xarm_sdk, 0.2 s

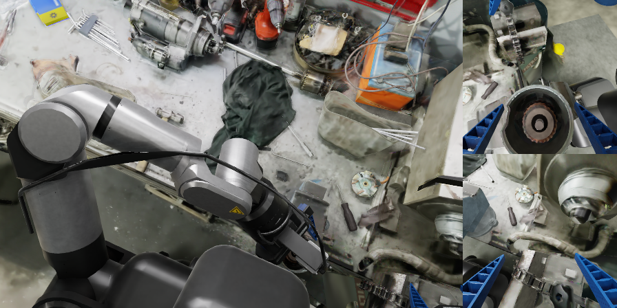R 244 -415 230, 54 20 -82, 37 -93 2, 101. L 191 -119 248, -19 -64 -75, -96 29 0, 100. Camera 141 10 996, 25 11 -96, 40 -92 0
right.set_servo_cartesian([244.2, -415.3, 229.9, 178.6, -35.1, 22.3])
right.set_gripper_position(850)
left.set_servo_cartesian([190.9, -119.1, 247.6, -180.0, -41.7, -106.9])
left.set_gripper_position(840)

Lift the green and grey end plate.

left.set_servo_cartesian([192.0, -118.9, 292.2, -180.0, -41.6, -106.8])
left.set_gripper_position(850)
